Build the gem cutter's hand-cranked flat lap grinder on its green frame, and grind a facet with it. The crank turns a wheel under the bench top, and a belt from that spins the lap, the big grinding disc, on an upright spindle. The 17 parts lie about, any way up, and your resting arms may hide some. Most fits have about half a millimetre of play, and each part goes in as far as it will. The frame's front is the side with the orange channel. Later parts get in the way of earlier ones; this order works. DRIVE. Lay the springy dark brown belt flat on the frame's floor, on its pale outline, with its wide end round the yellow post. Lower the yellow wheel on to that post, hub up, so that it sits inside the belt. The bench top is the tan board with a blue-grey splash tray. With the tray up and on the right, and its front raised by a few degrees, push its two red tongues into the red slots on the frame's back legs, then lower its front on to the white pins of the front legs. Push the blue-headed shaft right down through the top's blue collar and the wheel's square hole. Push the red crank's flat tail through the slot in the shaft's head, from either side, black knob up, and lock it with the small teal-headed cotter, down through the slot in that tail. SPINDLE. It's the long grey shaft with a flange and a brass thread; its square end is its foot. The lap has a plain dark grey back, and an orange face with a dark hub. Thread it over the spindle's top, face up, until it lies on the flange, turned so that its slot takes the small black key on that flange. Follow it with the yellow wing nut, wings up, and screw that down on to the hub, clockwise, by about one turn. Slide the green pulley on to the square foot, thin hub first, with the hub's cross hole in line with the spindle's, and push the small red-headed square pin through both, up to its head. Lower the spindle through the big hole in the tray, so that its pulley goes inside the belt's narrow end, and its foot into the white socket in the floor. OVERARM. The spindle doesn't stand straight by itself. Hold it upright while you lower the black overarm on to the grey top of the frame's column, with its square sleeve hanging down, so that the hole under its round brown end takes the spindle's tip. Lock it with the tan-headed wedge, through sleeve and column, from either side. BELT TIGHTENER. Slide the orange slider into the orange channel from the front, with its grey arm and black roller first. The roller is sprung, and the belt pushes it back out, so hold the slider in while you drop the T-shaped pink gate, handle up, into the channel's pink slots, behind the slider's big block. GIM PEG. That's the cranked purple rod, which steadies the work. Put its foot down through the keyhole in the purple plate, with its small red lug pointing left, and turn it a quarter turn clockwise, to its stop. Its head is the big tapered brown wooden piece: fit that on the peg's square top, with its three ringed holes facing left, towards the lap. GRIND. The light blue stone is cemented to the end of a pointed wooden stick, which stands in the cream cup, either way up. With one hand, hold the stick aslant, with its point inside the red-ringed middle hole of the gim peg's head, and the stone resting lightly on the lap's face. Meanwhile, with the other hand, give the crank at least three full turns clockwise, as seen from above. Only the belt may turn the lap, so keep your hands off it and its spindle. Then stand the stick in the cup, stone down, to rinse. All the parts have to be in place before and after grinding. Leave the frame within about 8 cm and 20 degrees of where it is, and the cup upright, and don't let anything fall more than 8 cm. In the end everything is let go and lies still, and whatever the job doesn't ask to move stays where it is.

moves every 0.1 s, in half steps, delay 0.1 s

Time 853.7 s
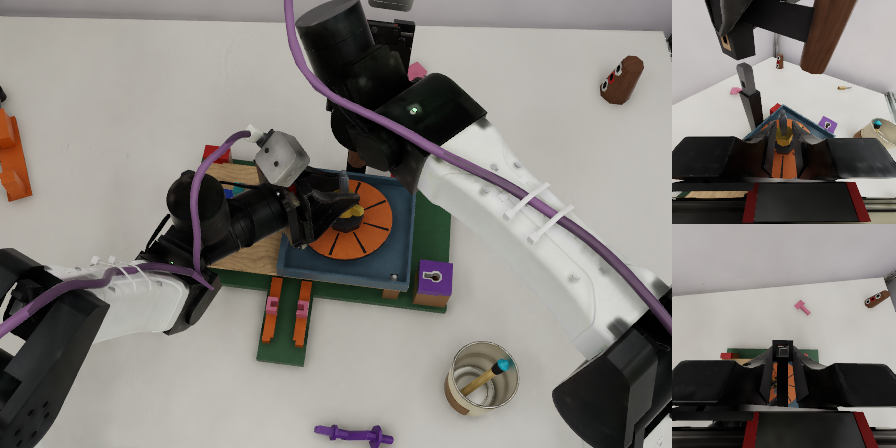C564 R516660379507555583600500492028 L512686355586497551551487415011

L500500500500500500491
L500498500500500500491
L500498500500500500491
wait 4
L504500493505500503491
L508500488507500507491
L509500487511500509491
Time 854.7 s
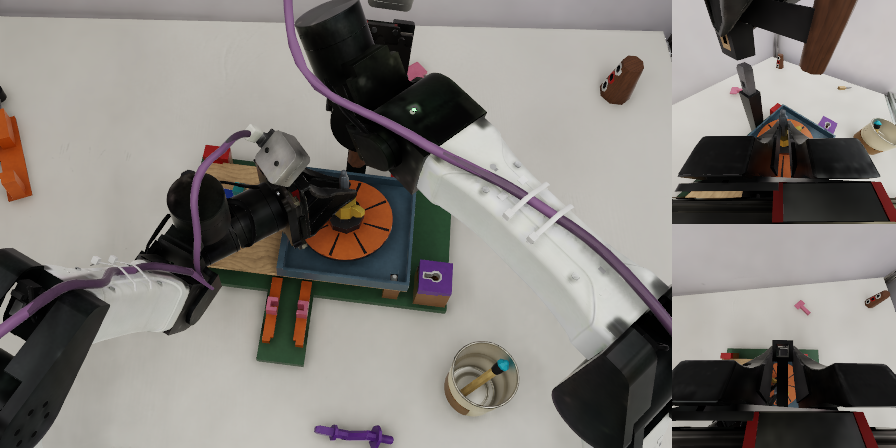C564 R516660379507555583600499492028 L512686355586497552551487415011

L512500482514500512490
L514500478516500513490
L513502477516500516490
L507502478513500513490
